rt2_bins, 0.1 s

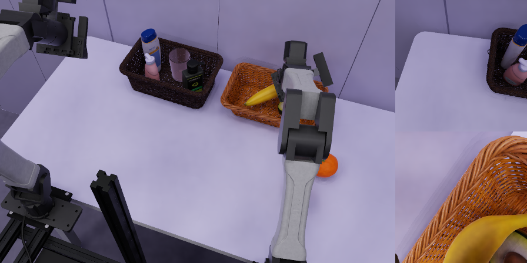R 579 -163 73, 65 -2 -76, -63 -56 -53, 35. L 341 359 255, 69 12 -72, 17 -99 0, 72. Camera -271 -223 982, 55 21 -81, 35 -94 -1

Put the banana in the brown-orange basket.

0 128 128 128 128 128 128 255 128 128 128 128 128 128 0
